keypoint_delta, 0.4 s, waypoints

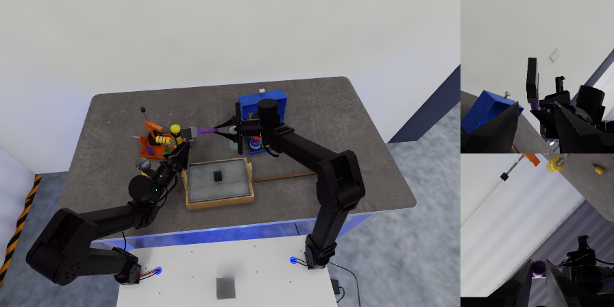R -48 631 511, -98 16 7, 6 69 -73, 13. L -145 619 438, 52 -28 80, 51 -65 -56, 33. Camera 881, 0 83 55, 100 1 0

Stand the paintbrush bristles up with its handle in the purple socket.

R500500500500508490498491508 L522490543507495493503500501
